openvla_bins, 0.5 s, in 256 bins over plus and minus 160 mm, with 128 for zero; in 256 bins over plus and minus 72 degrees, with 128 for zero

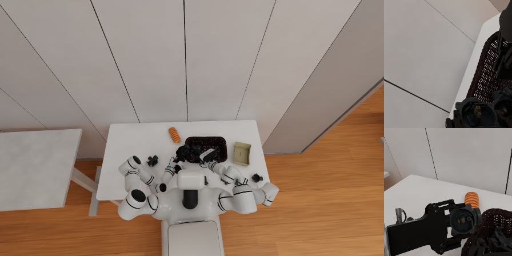R 19 175 1355, -55 -24 80, 79 -44 42, 12. L -52 154 1389, 40 -56 72, 39 82 42, 54. Camera 1444, 0 -51 -86

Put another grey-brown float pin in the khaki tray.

113 120 135 129 132 118 45 128 128 128 128 128 128 53
